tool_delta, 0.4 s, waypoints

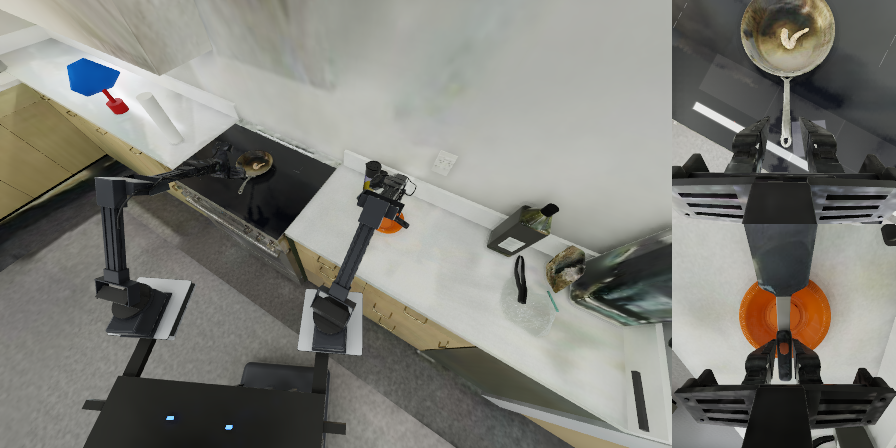R 249 846 564, 0 100 0, 64 0 76, 24. L -479 816 745, 3 86 51, 100 0 -6, 44. Camera 938, 0 86 51, 100 0 0

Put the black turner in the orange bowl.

R495501522501500498476 L500500500500500500501
